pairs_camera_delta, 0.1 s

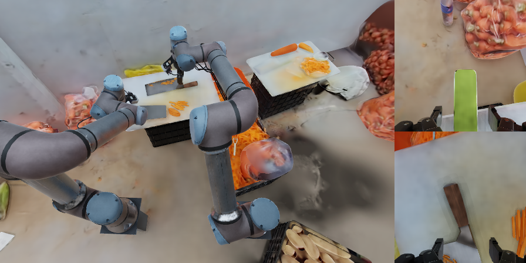R -92 -301 1198, -4 42 91, -5 91 -42, 65. L -411 -74 1151, -20 42 88, -8 -91 41, 65. Camera 1441, 1 -48 -88

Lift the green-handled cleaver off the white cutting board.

R: position x=+0 y=+0 z=+0 grip=+1 | L: position x=-1 y=+1 z=+1 rotation rx=-0.1 ry=+0.0 rz=+0.0 grip=-41
